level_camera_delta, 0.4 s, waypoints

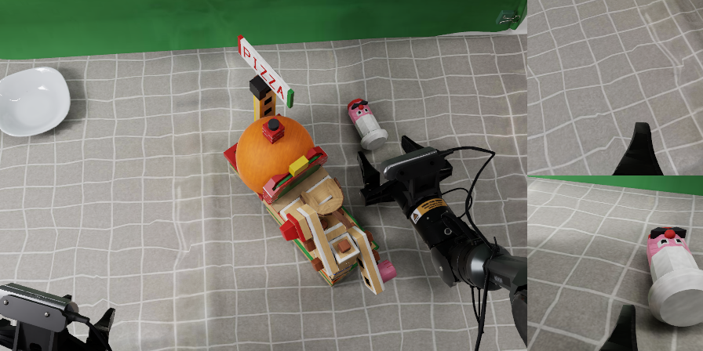R 192 891 408, -32 36 87, 94 0 35, 71. L -216 756 132, 20 70 68, 96 -1 -28, 50. Camera 929, 0 92 38, 100 0 0

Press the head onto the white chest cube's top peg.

R496504510500501499501 L498502501499500501499
